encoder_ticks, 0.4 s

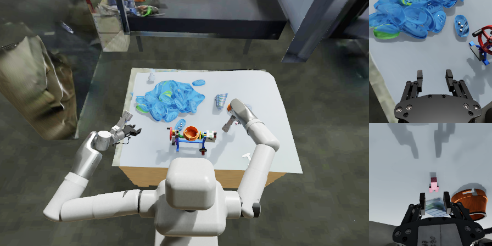R joints 94 26 -129 -48 -4 -21 53, 609 -337 71, 25 -21 -94, 68 74 1, 30. L joints -121 99 122 -117 -76 40 -16, 437 316 235, 66 -39 -64, -50 -86 0, 39. Camera -122 19 1243, 51 1 -86, 3 -100 1
3121,2347,579,1507,2006,1810,2646,30,673,3169,3439,715,1182,2501,1869,39

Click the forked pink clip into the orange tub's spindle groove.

3096,2345,614,1526,1974,1804,2652,28,673,3169,3439,715,1182,2501,1869,40
